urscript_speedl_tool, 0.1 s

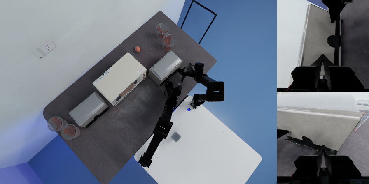R 327 1249 527, -76 50 41, 49 2 87, 0. L 223 1222 438, -20 28 94, 29 93 -21, 0. Camera 1314, 0 96 26, 100 0 0

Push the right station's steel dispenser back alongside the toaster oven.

speedl(in_tool([0.038, 0.025, 0.071, 0.00, 0.00, 0.00]), a=5) # right
rq_move(255) # right
speedl(in_tool([-0.032, -0.030, 0.066, -0.01, 0.06, 0.00]), a=5) # left
rq_move(255) # left
